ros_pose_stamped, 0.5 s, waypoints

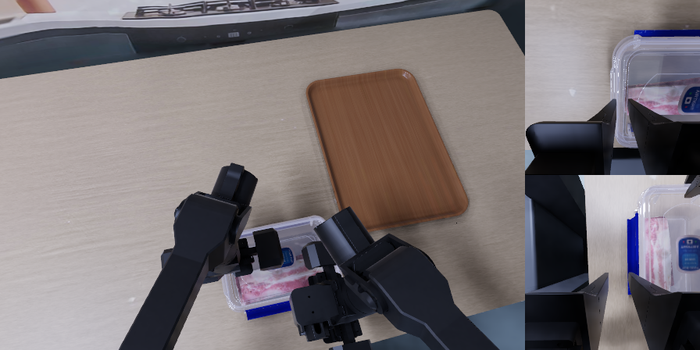R 203 -95 110, -1 35 -94, 100 -4 -2, 23. L 312 29 83, -2 -1 -100, -3 -100 1, 11. Camera 153 8 779, 42 -11 -90, -24 -97 1
right_pose: {position: {x: 0.2030, y: -0.0953, z: 0.1102}, orientation: {x: -0.711, y: -0.679, z: -0.122, w: 0.132}}
right_gripper: {position: 0.0235}
left_pose: {position: {x: 0.3123, y: 0.0294, z: 0.0832}, orientation: {x: 1.000, y: -0.017, z: -0.010, w: 0.004}}
left_gripper: {position: 0.0115}

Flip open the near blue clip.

right_pose: {position: {x: 0.2028, y: -0.0954, z: 0.1100}, orientation: {x: -0.711, y: -0.679, z: -0.122, w: 0.133}}
right_gripper: {position: 0.0242}
left_pose: {position: {x: 0.3127, y: 0.0322, z: 0.1288}, orientation: {x: 0.996, y: -0.015, z: -0.017, w: 0.082}}
left_gripper: {position: 0.0000}
